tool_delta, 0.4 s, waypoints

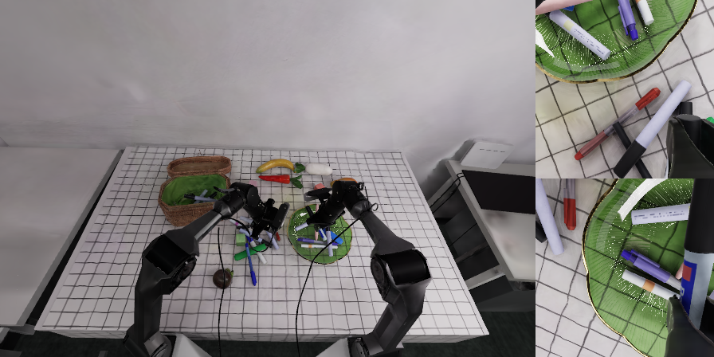R 206 783 420, -15 99 0, 91 14 38, 15. L 36 779 408, 39 92 0, -39 16 -91, 14. Camera 894, 2 78 63, 100 -3 0

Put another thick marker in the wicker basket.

R527452480518513501485 L471485443508491485486
